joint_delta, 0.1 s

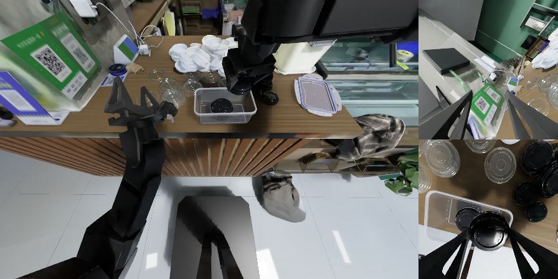R joints -100 25 97 -111 -110 -67 63, 547 -68 110, 21 6 -97, 30 -95 0, 73. L joints -5 -14 -17 130 -69 9 -35, 471 214 157, 85 23 46, 52 -38 -77, 60. Torso joints 15. Base. Camera 219 27 338, 50 1 -87, 0 -100 -1

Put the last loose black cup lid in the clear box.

R509464484492493454489499 L500500500500500500500501
